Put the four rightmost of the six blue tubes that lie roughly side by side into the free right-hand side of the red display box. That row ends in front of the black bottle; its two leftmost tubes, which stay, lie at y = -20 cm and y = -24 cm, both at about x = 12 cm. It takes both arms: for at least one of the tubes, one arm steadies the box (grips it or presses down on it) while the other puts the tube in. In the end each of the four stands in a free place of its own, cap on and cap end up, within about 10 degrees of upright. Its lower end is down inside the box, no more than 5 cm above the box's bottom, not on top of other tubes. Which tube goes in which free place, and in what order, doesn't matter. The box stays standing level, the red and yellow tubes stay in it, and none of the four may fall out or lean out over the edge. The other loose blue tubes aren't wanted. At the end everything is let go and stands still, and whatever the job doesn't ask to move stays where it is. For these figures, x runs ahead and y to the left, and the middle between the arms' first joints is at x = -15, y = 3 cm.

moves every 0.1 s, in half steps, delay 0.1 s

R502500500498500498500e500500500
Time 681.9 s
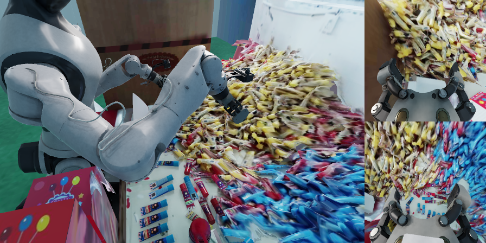C537 R551603397553581524543498410121e475576321 L489633507578561513518498402121e370625478

R510498499497500494500e502496500
R522496498491498485500e502494500
R532492497486496477500e504490500
R540488500482492472500e504486500
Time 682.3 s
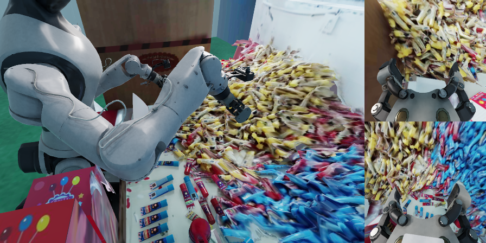C537 R556602397561577520544489411121e476574321 L489633507578561513518498402121e370625478

R546482502479490466500e504482500
R552476503476488460500e504480500
R549472509472484455500e504478500
R547466516468478453500e504474498
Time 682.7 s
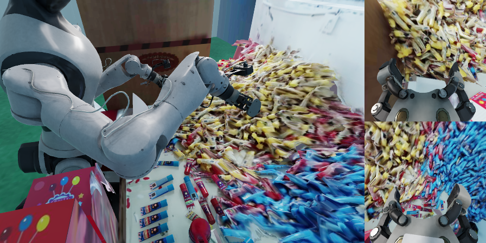C537 R566597398579560515544462419121e476571322 L489633507578561513518498402121e370625478

R540462526464472451500e504472498
R531462533463468448500e502470498
R518468544461464448500e502468496
R503478555456458450500e502466496
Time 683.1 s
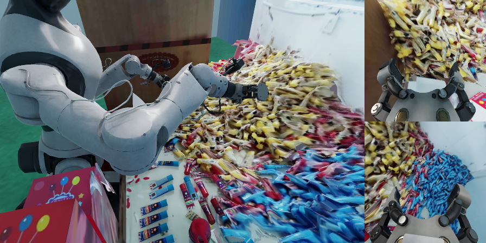C537 R573588405592531523539427443121e477565321 L489633507578561513518498402121e370625478

R486494561452452451500e500466496
R470514562450448457500e499464494
R455540556447444463500e497464494
R440564547443442467500e495464491
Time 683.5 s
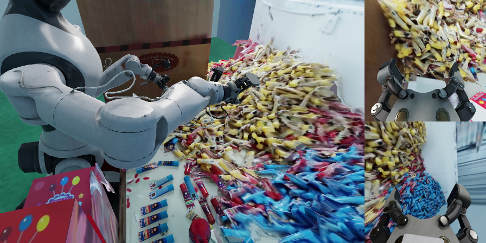C537 R567590419585514550524404486121e477559320 L489633507578561513518498402121e370625478

R429592530440442474500e493464491
R419616509439442482500e493462491
R411634480437442490500e491462489
R406650447434444498500e487464487
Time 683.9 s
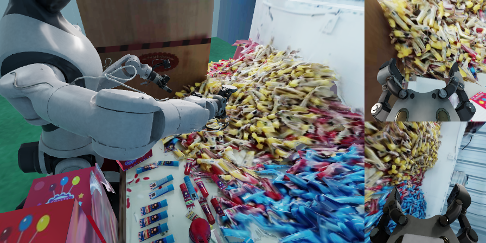C537 R550612423560531574505407535121e476552319 L489633507578561513518498402121e370625478

R405654415436448502500e487466487
R402652383435452508500e485466487
R401646356434456514500e483466486
R403630334436462518500e483468486
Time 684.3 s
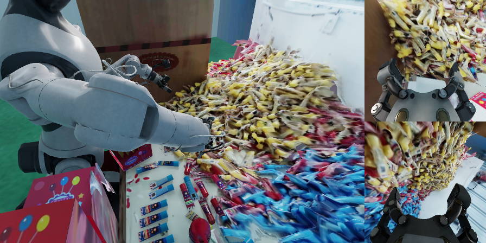C537 R529643402530568568489432573121e473545316 L489633507578561513518498402121e370625478

R404612319438468522500e483470486
R407590311442472525500e483472486
R411568309445476525500e483476486
R415550313450482524500e483478488
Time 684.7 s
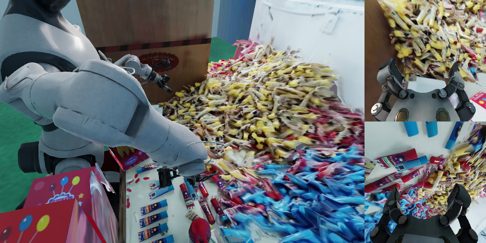C537 R509664365503593536479465591121e470540314 L489633507578561513518498402121e370625478

R418532324454486524500e483480488
R422516340460488524500e485482491
R434504361464490521500e487484491
R445498380468494517500e489488493
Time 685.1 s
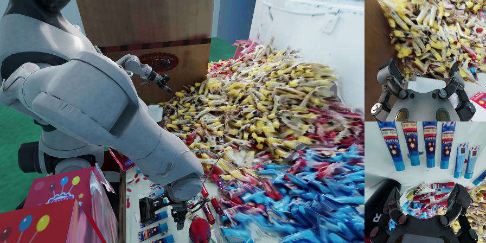C537 R493668332485599506473490596121e467536312 L489633507578561513518498402121e370625478

R454494407477496514500e491490493
R466494435485498511500e492492495
R481496462491498505500e494496497
R493498483e498498498
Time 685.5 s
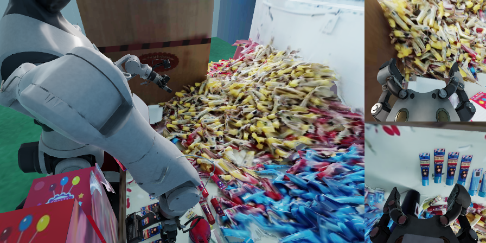C537 R486667317477597494471499596121e466535311 L489633507578561513518498402121e370625478

R498500496
hold
hold
hold
R494508499500502500460
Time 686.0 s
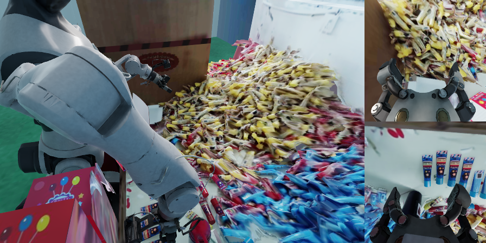C537 R486667317478597494471500596121e466535311 L489633507578561513518498402121e370625478

R492516499500502500460
R488528501500500502460
R488534501500500500460
R488536499498500500460
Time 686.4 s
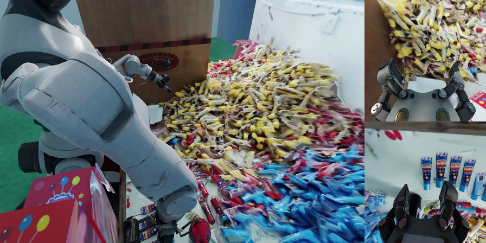C537 R484672317477597494472500596065e467538311 L489633507578561513518498402121e370625478

R488536499500502500473
R494522499500500500488
R494520497
R498520498
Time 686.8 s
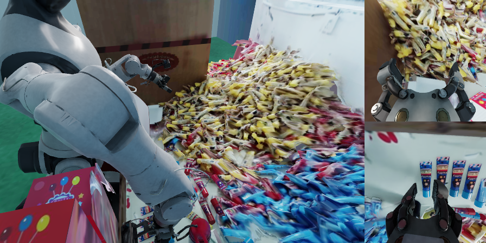C537 R482677317477597493472500596038e468542311 L489633507578561513518498402121e370625478

R496522498
R498514498
R500512498
R500512498
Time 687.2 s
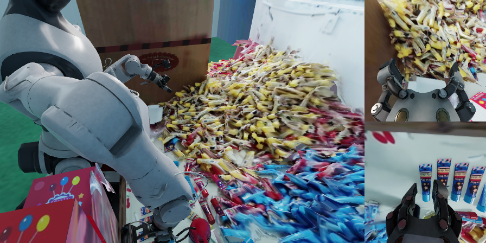C537 R482680317477597493472500596038e469544311 L489633507578561513518498402121e370625478

R498514498
R498514498
R500516498
R500510498
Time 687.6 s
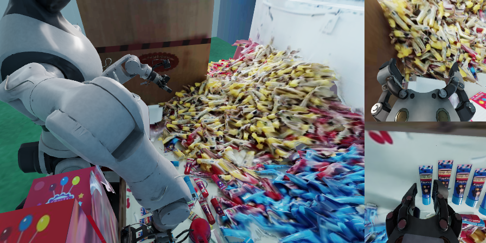C537 R481683316477597493472500596038e469546311 L489633507578561513518498402121e370625478

R502504500
hold
hold
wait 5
R502506500500500500489
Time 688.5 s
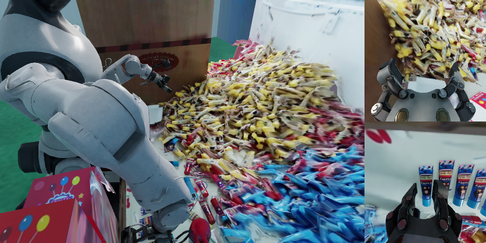C537 R481683316477597493472500596038e470547311 L489633507578561513518498402121e370625478

R504510500500500500489
R504508500500500500479
R502502502500500500484
R500500502500500500490
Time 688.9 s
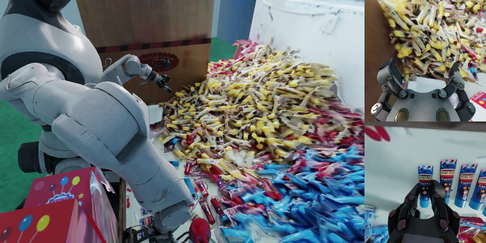C537 R482684316477597493472501596022e470548312 L489633507578561513518498402121e370625478

R500500502500500500492
R500500502500500500492
R500500502500500500492
R506476503 L521488490506506499460
R514450505 L542476480512514497460
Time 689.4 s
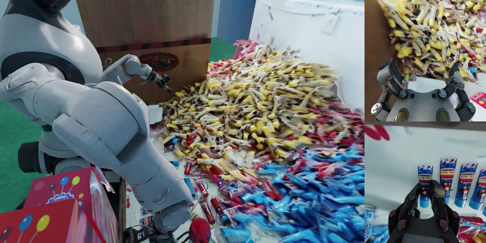C537 R482683317477597493472500596022e470546312 L490632507579560513517499402109e372625479

R511440511504492502490 L557466471516518497460
R501442516508484503490 L559466471516518497460
R494448518508480503490 L559466469516518495462
R490458519508478505490 L559466471516518497476
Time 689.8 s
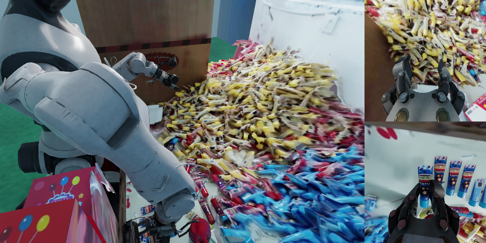C537 R482672320476597495463496593022e468539311 L501626501581557510505510401049e380625483

R486468523508478505490 L561464469516520497491
R482474522508478505490 L559464473516518495500
R485474533508478505490 L559466473516518495500
R490472541510478503490 L559466471516520495500
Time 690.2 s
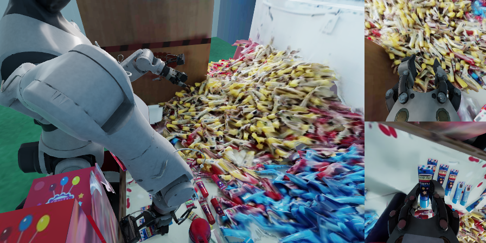C537 R479667325473596496450490586022e466533313 L513619495583555505492521402041e391623487

R494472546510478501490 L559464473516518495500
R495472550512482495490 L559464473518518498500
R497470558515484491490 L561464471518518498500
R495470558517484491490 L559464473516518495500
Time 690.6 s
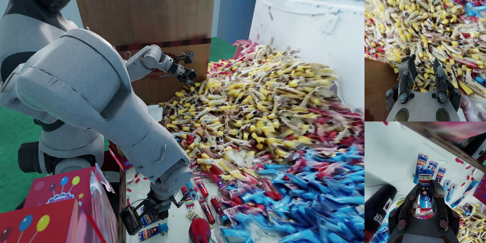C537 R478661335476597501439484577022e464529314 L524613489585553500480532408041e402619491

R497470558517484490490 L559464471516518495500
R499468560517486490490 L559464471516518495500
R499468560515486489490 L559464471516518495500
R500468562515484489490e489474511 L559464469516518497500
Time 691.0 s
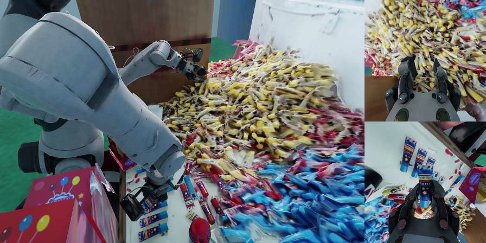C537 R478655347482598510430480569022e461524313 L536606483586551495469543415041e413613493

R500468568517484488490e491474513 L561464469516518497500
R500468564517484490490 L559462469514518495500
R500468564517484490490 L559464469516518495500
R502468568515484487490 L559464469516518495500
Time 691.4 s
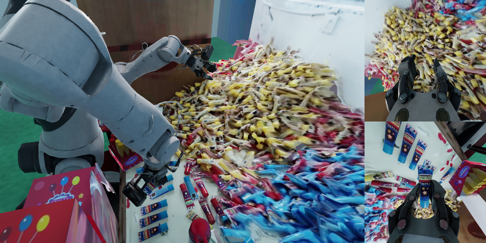C537 R478649360488597520422479558022e459520314 L547600477586550489460553425041e424605494

R500468568515486489490e497482514 L557464469516518495500
R502468566517486490490e498480518 L557464469516518497500
R502470564515484489490 L559464469516518497500
R501472560513486491490 L555464471514516497500
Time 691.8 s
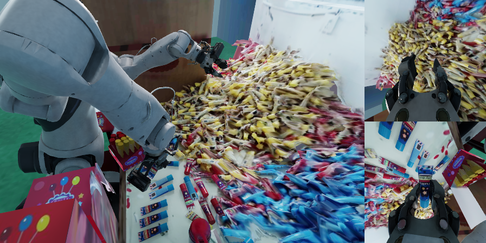C537 R479643374494595530415479548022e458518316 L559593471586549484452562438041e433595494

R500482540509490495490 L534478483510510497500
R501484530507492495490 L528482484508508499500
R499486532509492495490e502486518 L528486484508508499500
R499486532509494495490e502484522 L528480484508508499500
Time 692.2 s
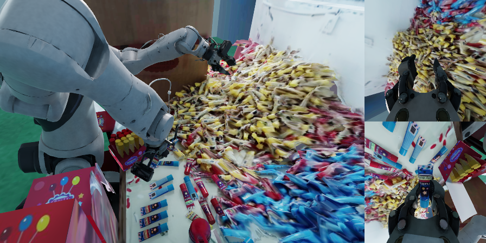C537 R479640382496593536411480541022e459517317 L565589468585549481449566445041e439586493

R498490522504494496490 L521486486506508499500e516462503
R496492518504494498490 L517488490504506498500e514468505
R499492516 L514492497506504499500
R499494514502496498490 L512494499
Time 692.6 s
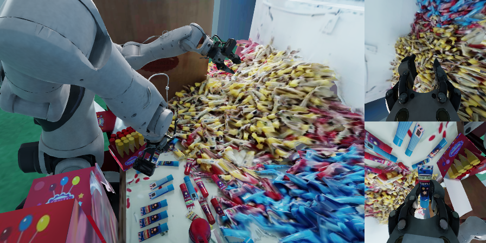C537 R479638386496592539410480538022e459515320 L569587466585549479448569450041e442580493

R499494514502496496490e502488518 L512494495504502500500
R499494514e502486520 L511492489504504500500
R497496510502498498490 L511490491504506498500
R497498506 L507494495
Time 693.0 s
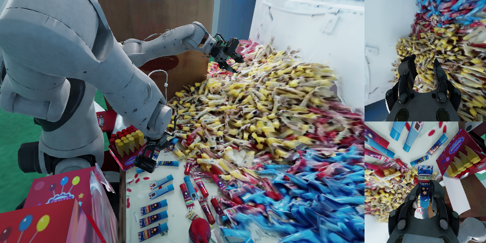C537 R479636388497591541409481536022e459514322 L571585465584549478447570453041e443577492

hold
Re501496506
Re501496508
hold
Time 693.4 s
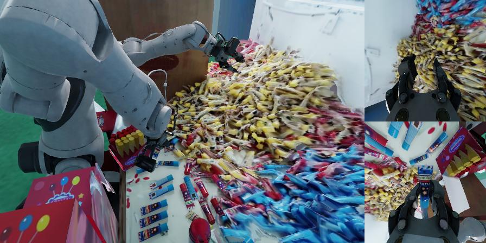C537 R479637388498591541408482536022e459513322 L571585465584549478447570453041e443576492

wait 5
L500500498e500498498
L499496490e502498498
L498490480496504500500e502494498
L497482466494506499500e502492500
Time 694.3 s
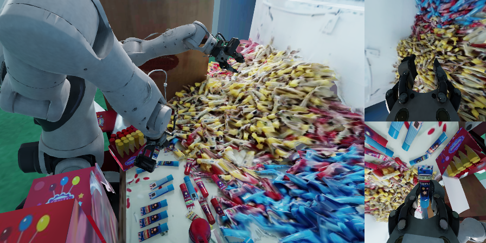C537 R479637388497591541408481536022e459513323 L571585463584549477446570453041e444576492

L494476457492508497500e502490502
L491474449492510497500e502490502
L487472443492512499500e504486504
L484470438490512499500e504482504
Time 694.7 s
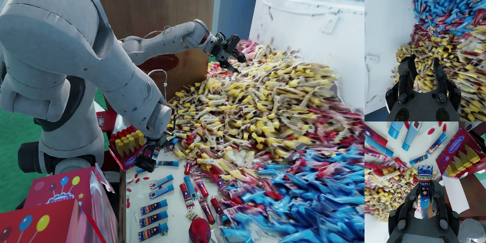C537 R479637388497591541408481536021e459513323 L569580451582547467443567453041e444574492

L480470432490512499500e504482504
L475476425490514503500e504482504
L469476421488516505500e504478504
L461478416488518505500e503478506
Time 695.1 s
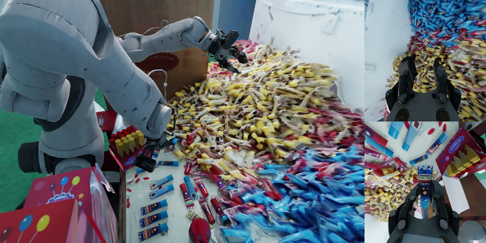C537 R479637388497591541408481536021e459513323 L564575435577544454437561453041e445570492

L455486418489518507500e503478506
L451494417489518511500e503476506
L445500417489516515500e503472506
L441506420488516517500e501472506
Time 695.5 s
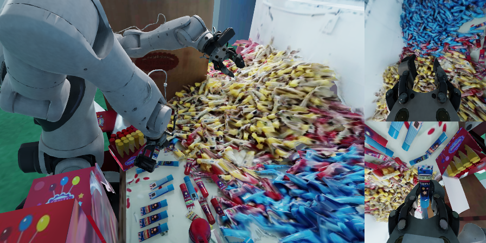C537 R479637388497591541408481536021e459513323 L554573417566545440426551456041e446565493

L435514424490516519500e501474506
L432522432490516523500e501472506
L427528437491514527500e501470506
L428534447493510530500e499470506
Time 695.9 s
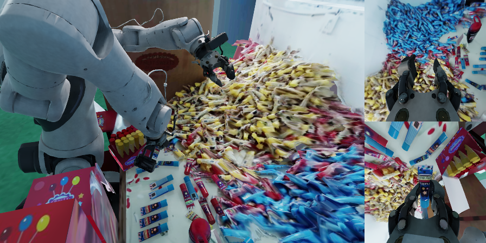C537 R479637388497591541408481536021e459513323 L540576401551549429414534462041e446560494

L426540453495510532500e499472506
L425548461495508534500e499472508
L426550471497504536500e497470508
L427554481499502538500e497470508
